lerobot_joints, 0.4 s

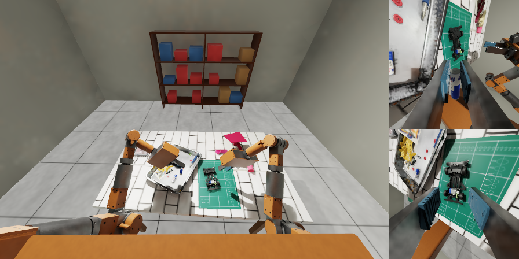R joints 125 -97 -80 -92 21 119 -4, 452 -159 131, 13 47 -87, 22 -87 -44, 39. L joints -112 -107 96 -96 -39 110 -25, 463 69 137, -8 -76 -64, -4 -64 77, 13. Torso joints 163. Base. Camera 58 0 753, 75 0 -66, 0 -100 0
{"right_j1.pos": 125.3, "right_j2.pos": -96.5, "right_j3.pos": -80.3, "right_j4.pos": -92.3, "right_j5.pos": 20.5, "right_j6.pos": 119.2, "right_j7.pos": -4.4, "right_grip.pos": 45, "left_j1.pos": -112.4, "left_j2.pos": -107.0, "left_j3.pos": 96.1, "left_j4.pos": -96.3, "left_j5.pos": -39.5, "left_j6.pos": 109.8, "left_j7.pos": -24.8, "left_grip.pos": 15, "t1.pos": 163.0, "forward.pos": 0.0, "left.pos": 0.0, "turn_left.pos": 0.0}

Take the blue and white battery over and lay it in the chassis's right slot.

{"right_j1.pos": 125.3, "right_j2.pos": -96.5, "right_j3.pos": -80.3, "right_j4.pos": -92.3, "right_j5.pos": 20.5, "right_j6.pos": 119.2, "right_j7.pos": -4.4, "right_grip.pos": 43, "left_j1.pos": -112.0, "left_j2.pos": -106.7, "left_j3.pos": 91.8, "left_j4.pos": -97.6, "left_j5.pos": -43.2, "left_j6.pos": 109.2, "left_j7.pos": -23.7, "left_grip.pos": 8, "t1.pos": 163.0, "forward.pos": 0.0, "left.pos": 0.0, "turn_left.pos": 0.0}
